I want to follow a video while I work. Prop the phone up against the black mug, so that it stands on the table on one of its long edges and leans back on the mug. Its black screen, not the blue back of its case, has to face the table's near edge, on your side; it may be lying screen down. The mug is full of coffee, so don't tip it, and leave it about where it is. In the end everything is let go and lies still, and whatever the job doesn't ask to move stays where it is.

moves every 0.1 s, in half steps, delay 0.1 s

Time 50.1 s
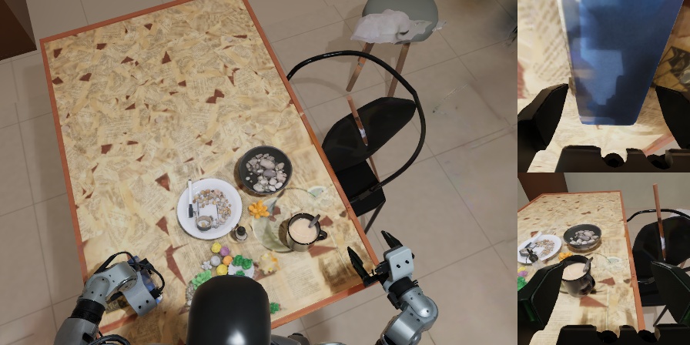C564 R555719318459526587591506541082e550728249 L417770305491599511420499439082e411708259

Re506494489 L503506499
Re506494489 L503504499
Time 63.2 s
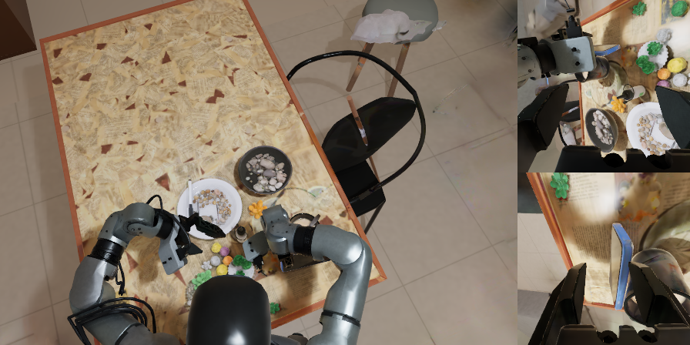C564 R514747314518596479477525594040e537684302 L471723316574566489433572480081e419697285

hold
hold
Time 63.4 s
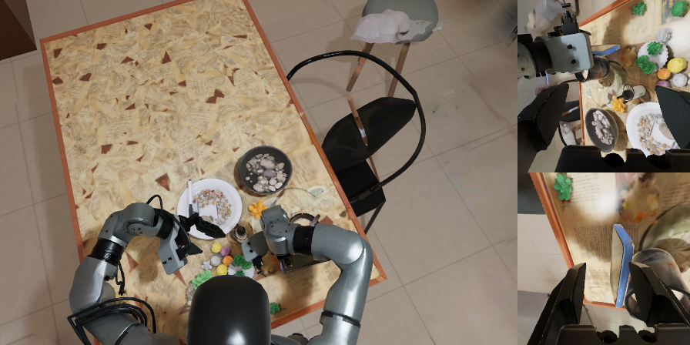C564 R514747314518596479478525594040e537683302 L471723316574566489433572480081e419697285

hold
hold
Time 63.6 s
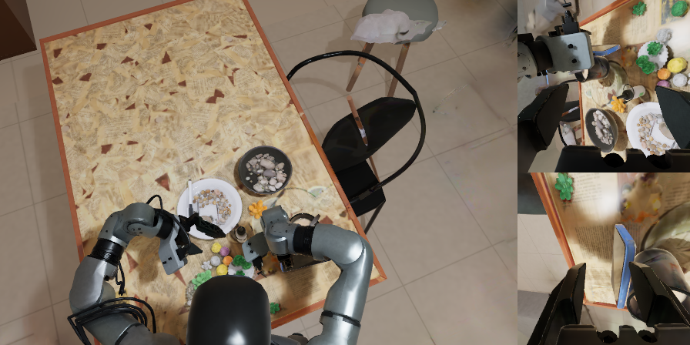C564 R514747314518596479478525594040e537683302 L471723316574566489433572480081e419697285

hold
hold
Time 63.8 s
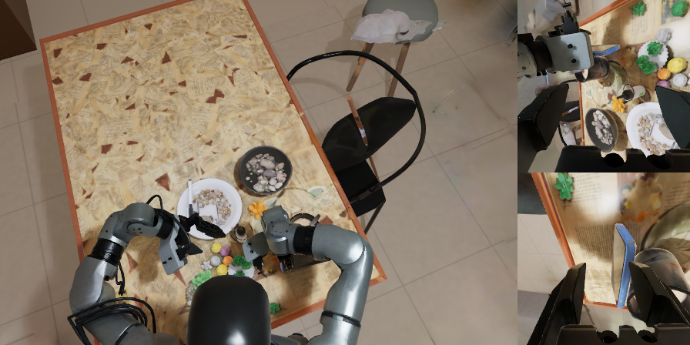C564 R514747314518596479478525594040e537683302 L471723316574566489433572480081e419697285

hold
hold
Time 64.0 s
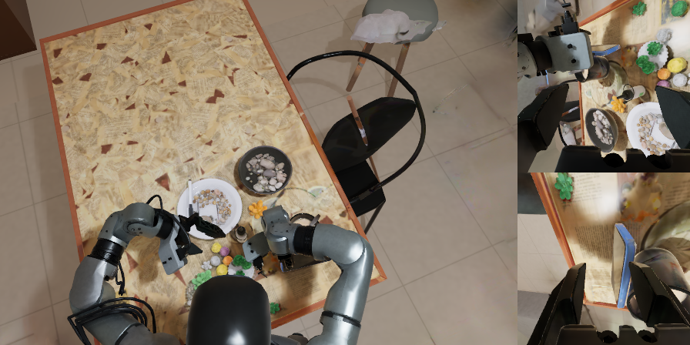C564 R514747314517596479478525594040e537683302 L471723316574566489433572480081e419697285

hold
hold
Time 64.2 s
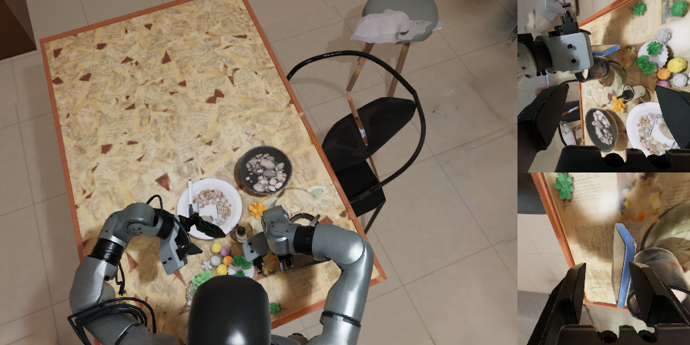C564 R514747314517596479478525594040e537683302 L471723316574566489433572480081e419697285

hold
hold
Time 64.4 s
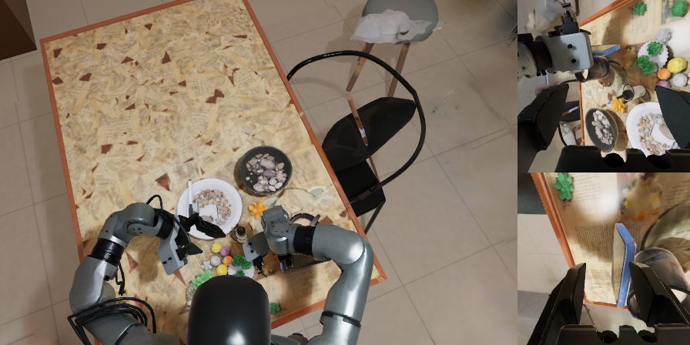C564 R514747314517596479478525594040e537683302 L471723316574566489433572480081e419697285

hold
hold
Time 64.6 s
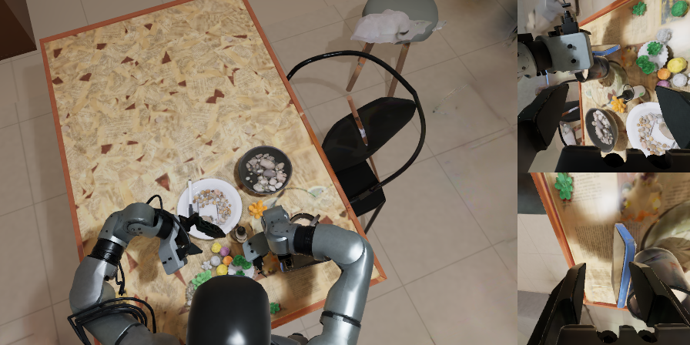C564 R514747314517596479478525594040e537683302 L471723316574566489433572480081e419697285

hold
hold
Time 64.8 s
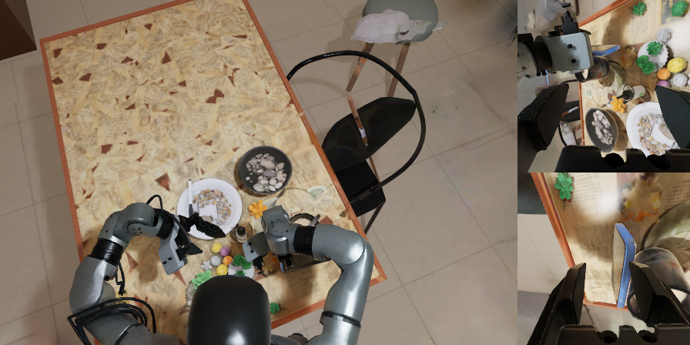C564 R514747314517596479478525594040e537683302 L471723316574566489433572480081e419697285

done
